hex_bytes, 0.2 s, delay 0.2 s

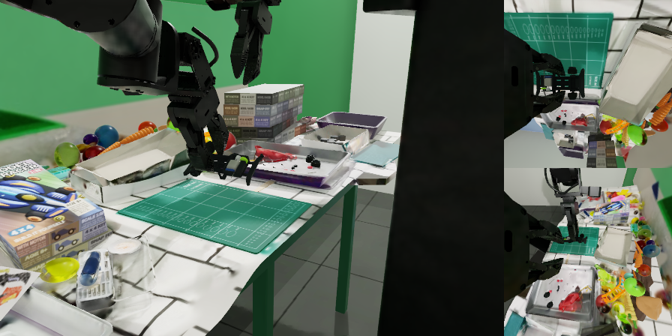R -20 80 892, -18 91 -38, 39 42 82, 40. L -70 229 755, 22 86 47, 37 -51 77, 42. Camera 307, 0 30 95, 100 0 0

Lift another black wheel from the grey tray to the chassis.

80080080080080080093B7FD77D82A9A780C808FFF
